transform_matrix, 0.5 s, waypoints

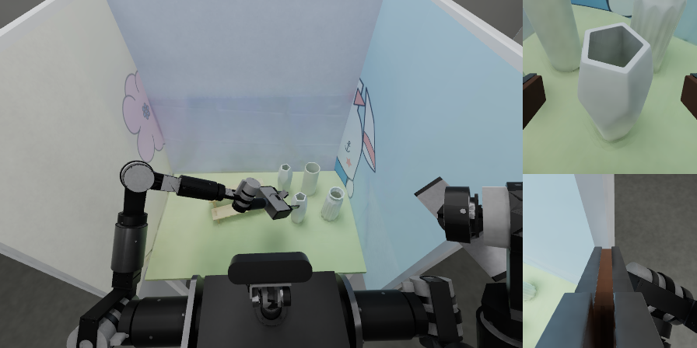R 81 -372 695, 26 -63 -73, -94 -35 -3, 0. L 464 -107 225, 43 -69 -59, -85 -53 0, 74. Camera -114 5 1130, 63 1 -78, -2 -100 -3
right matrix: 0.236 -0.936 0.261 0.081 -0.688 -0.351 -0.635 -0.372 0.686 -0.030 -0.727 0.695; gripper: 0.000
left matrix: 0.307 -0.851 0.427 0.464 -0.502 -0.526 -0.686 -0.107 0.808 -0.003 -0.589 0.225; gripper: 0.074

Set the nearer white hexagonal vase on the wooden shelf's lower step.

right matrix: 0.238 -0.935 0.262 0.081 -0.688 -0.352 -0.635 -0.372 0.686 -0.029 -0.727 0.695
left matrix: 0.310 -0.855 0.416 0.492 -0.505 -0.519 -0.690 -0.155 0.806 0.004 -0.592 0.179
